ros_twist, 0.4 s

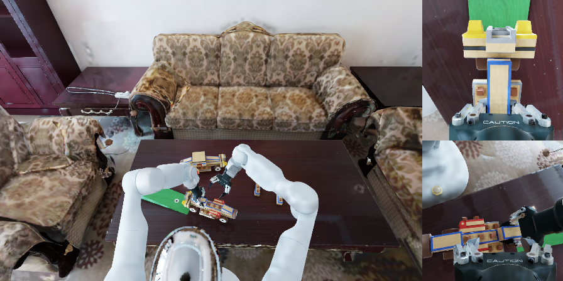R 542 -30 222, -21 48 -85, 46 82 35, 74. L 541 32 100, -10 -31 -95, 95 -32 1, 31. Camera -81 -59 1262, 70 4 -71, 3 -100 -3

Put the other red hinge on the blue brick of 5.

right_twist: {linear: {x: 0.001, y: 0.002, z: 0.002}, angular: {x: 0.00, y: 0.00, z: 0.00}}
right_gripper: {position: 0.076}
left_twist: {linear: {x: -0.001, y: -0.005, z: -0.032}, angular: {x: 0.00, y: 0.00, z: 0.00}}
left_gripper: {position: 0.000}
